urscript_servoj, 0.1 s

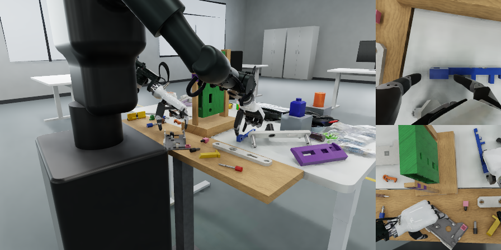R joints 31 -12 47 62 -124 21 -6, 452 -160 39, -9 24 -97, 95 31 -1, 48, tips -2 102 205, -4 169 213, -13 120 143, -34 125 145, -52 130 146. L joints -56 19 20 -99 96 17 28, 235 -16 64, -27 -38 -88, 71 -70 8, 89, tips 10 80 206, 12 188 214, 20 120 144, 41 126 145, 59 131 145. Camera -231 -769 348, 55 78 -30, 81 -58 -1
servoj([0.5460, -0.2137, 0.8289, 1.0838, -2.1711, 0.3673, -0.1096]) # right
rq_move(140) # right
set_thumb([-0.002, 0.102, 0.205]) # right
set_index([-0.004, 0.169, 0.213]) # right
set_middle([-0.013, 0.120, 0.143]) # right
set_ring([-0.034, 0.125, 0.145]) # right
set_little([-0.052, 0.130, 0.146]) # right
servoj([-0.9724, 0.3373, 0.3466, -1.7273, 1.6738, 0.2899, 0.4815]) # left
rq_move(38) # left
set_thumb([0.010, 0.080, 0.206]) # left
set_index([0.012, 0.188, 0.214]) # left
set_middle([0.020, 0.120, 0.144]) # left
set_ring([0.041, 0.126, 0.145]) # left
set_little([0.059, 0.131, 0.145]) # left

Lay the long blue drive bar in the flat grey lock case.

rq_move(147) # right
servoj([-0.9444, 0.3474, 0.3231, -1.7145, 1.6182, 0.3001, 0.5131]) # left
rq_move(24) # left
set_thumb([0.010, 0.081, 0.206]) # left
set_index([0.012, 0.188, 0.215]) # left
